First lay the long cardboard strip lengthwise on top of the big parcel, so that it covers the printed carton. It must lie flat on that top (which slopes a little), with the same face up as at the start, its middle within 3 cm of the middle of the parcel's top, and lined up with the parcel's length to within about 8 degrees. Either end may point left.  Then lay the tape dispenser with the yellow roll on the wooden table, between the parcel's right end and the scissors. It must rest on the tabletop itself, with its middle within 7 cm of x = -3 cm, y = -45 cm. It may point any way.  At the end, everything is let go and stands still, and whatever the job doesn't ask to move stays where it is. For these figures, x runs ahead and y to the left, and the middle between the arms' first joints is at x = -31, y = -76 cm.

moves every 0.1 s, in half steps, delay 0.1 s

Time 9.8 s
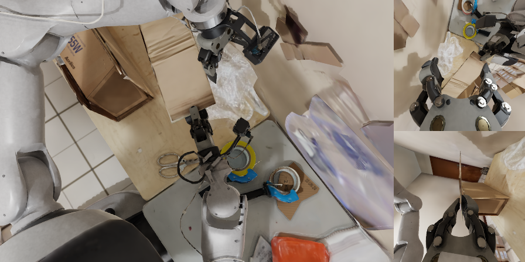C577 R496712317470499595523597508004e512731177 L518680326529593477442499419090e424639326

R497492500
R499492499
R499494499
hold
hold
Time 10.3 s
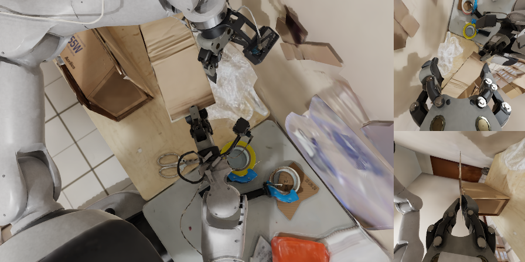C577 R496711317470499595523597508004e512731178 L518680326529593477442499419090e424639326

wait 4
R483486507
R468474512
R446466518501496499497
R435466522500492497497
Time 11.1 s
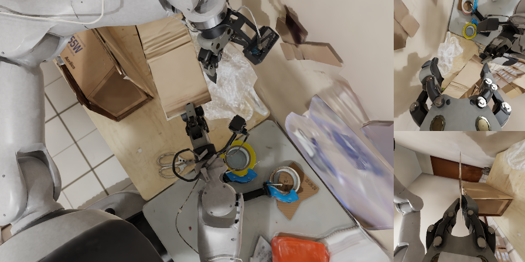C577 R490707318469499595523597509004e511730180 L518680326529593477442499419090e424639326

R450476517499494499497
R449480518500494500497
R440484522499494499497
R433484523499492499497
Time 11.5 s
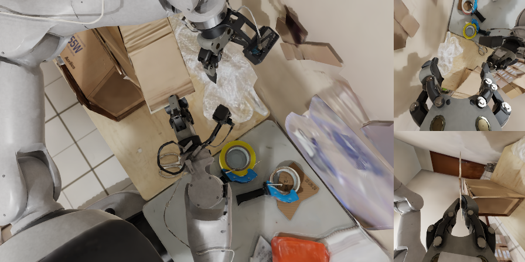C577 R479703322464500593523597509004e508729186 L518680326529593477442499419090e424639326

R433486523500490500497
R431490526499490499497
R432492525499490499497
R430494523499490499497
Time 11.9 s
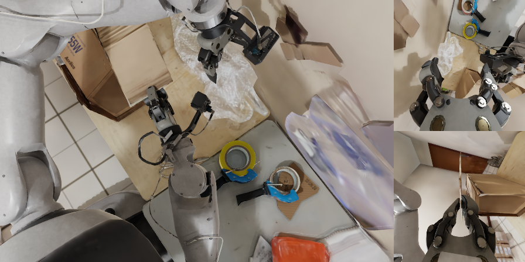C577 R465700326458500591522597510004e504726193 L518680326529593477442499419090e424639326

R429498525499490499497
R429498525499490499497
R432502525499490499497e493476537
R429508525499490499497e496472537
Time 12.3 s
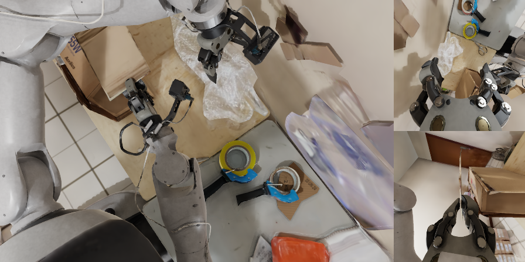C577 R452699331452500588521597511004e500723200 L518680326529593477442499419090e424639326

R433514523498490496497
R439530520499490499497
R444544520499490499497
R451552518497492497497
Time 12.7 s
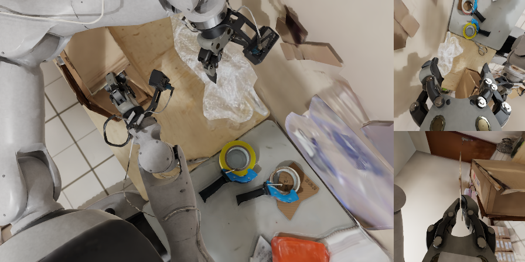C577 R439704335446501584521597513004e498719206 L518680326529593477442499419090e424639326

R468556512e496488513
R482556505e505494507
R494558503
R499546501497498497497
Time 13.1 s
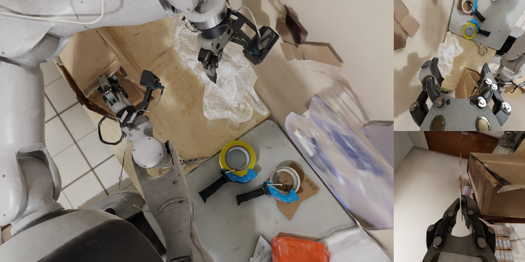C577 R434713337444501583522597513004e497718208 L518680326529593477442499419090e424639326

R500538500
R500530500
R499526501
R497524500
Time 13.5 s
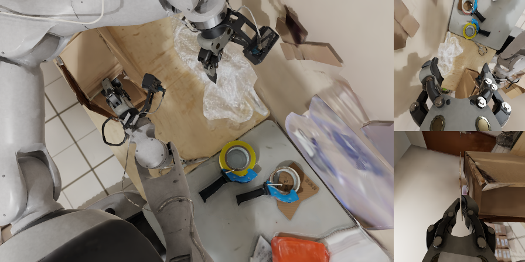C577 R435719337443502582522597513004e497718208 L518680326529593477442499419090e424639326

R497520500e510494504
R499518499e513494504
R503520500
R504524501
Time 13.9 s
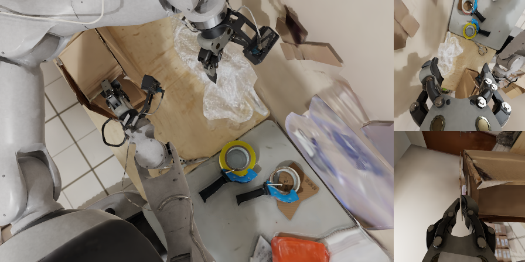C577 R434721337443502582521597513004e497717208 L518680326529593477442499419090e424639326

R504518501
R501512501499502499527
R500508500500502500527
R500506500500500500520
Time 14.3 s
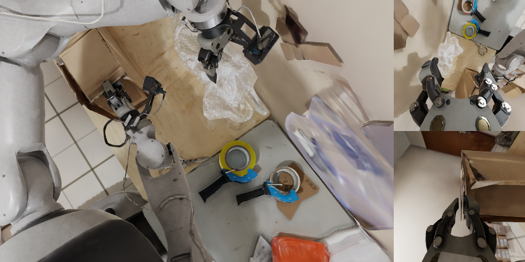C577 R434723337443502582521597513025e497717208 L518680326529593477442499419090e424639326

R500506500
R500506500
hold
hold
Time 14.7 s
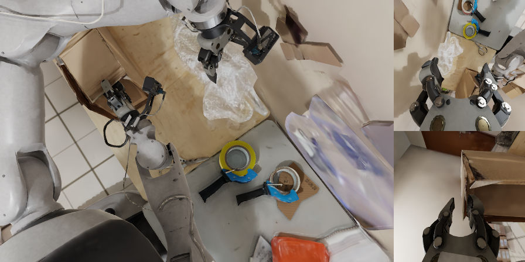C577 R434723337443502582522597513029e498718207 L518680326529593477442499419090e424639326

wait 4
R516518479
R529534459
R527534467
R529514462 Le497474492
R536496449 Le497468489
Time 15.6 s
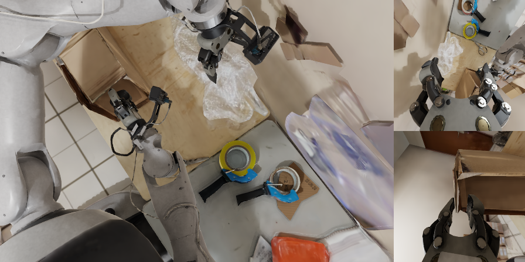C577 R439727330443502582522597513029e502722201 L519681325530593477442498419090e424638325

R548502438 L496500504
R539504454
R537502456 L497520494500494500500
R543498447499502501500 L492540490499488499500e473490497
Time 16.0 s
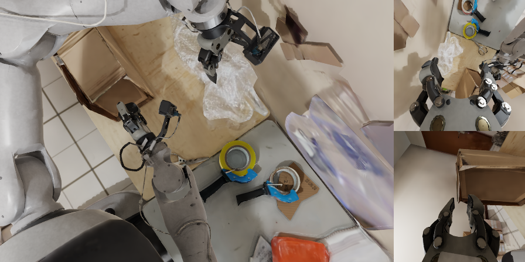C577 R446727320443502582522597513029e509726191 L519681326530593478443499418090e422636325

R552502442 L487550488499488499500e469494499
R539502457 L486536495501490501500
R540502458 L488540489499490501500
R546500449499502501500 L491554483499486499500
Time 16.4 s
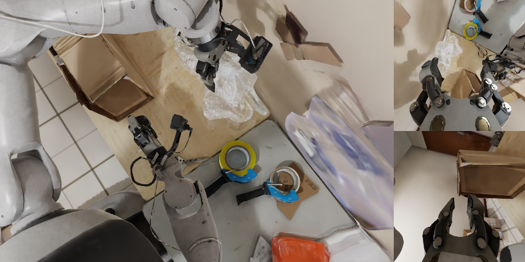C577 R454727311444502583522597512029e516728181 L517689323532593481450499413090e418637325

R555502445 L485568481499484501500
R539502460 L486550485499488501500
R540502458501502501500 L491550483499488501500
R547500451500504503500 L493558481499484501500
